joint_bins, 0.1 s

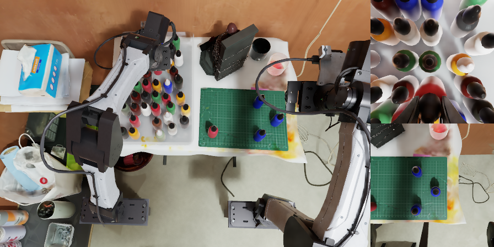R joints -13 77 98 -84 -5 -11, 272 -277 305, 46 -1 -89, -1 -100 0, 98. L joints -16 115 97 -50 -8 -18, 462 117 121, 41 3 -91, 6 -100 0, 20. Camera 4 7 897, 31 1 -95, 3 -100 0

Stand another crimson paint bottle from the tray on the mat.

128 128 128 128 128 128 255 128 129 134 123 128 128 0
